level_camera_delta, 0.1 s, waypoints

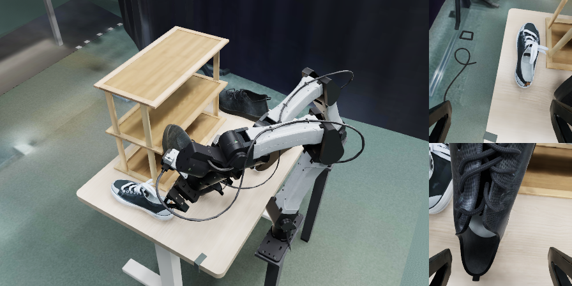R 19 905 883, -65 67 36, 41 -9 91, 93. L -103 795 691, -65 72 25, 36 -1 93, 98. Camera 1048, 0 67 74, 100 0 0

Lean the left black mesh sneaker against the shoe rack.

R515465530480503496501 L501499500499501499500
